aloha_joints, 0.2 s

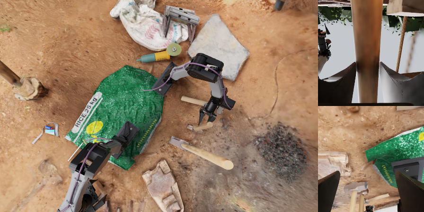R joints -79 95 76 -72 -1 30, 70 -489 233, 1 3 -100, -95 31 0, 87. L joints 7 114 54 -27 67 -94, 330 110 193, 14 -91 -38, 99 15 0, 37. Camera 160 -84 1160, -10 14 -98, 81 58 0
[0.126, 1.989, 0.949, -0.474, 1.176, -1.634, 0.42, -1.373, 1.659, 1.320, -1.255, -0.013, 0.517, 1.00]

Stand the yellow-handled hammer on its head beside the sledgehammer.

[0.125, 1.989, 0.949, -0.475, 1.163, -1.634, 0.87, -1.373, 1.659, 1.320, -1.255, -0.013, 0.517, 1.00]
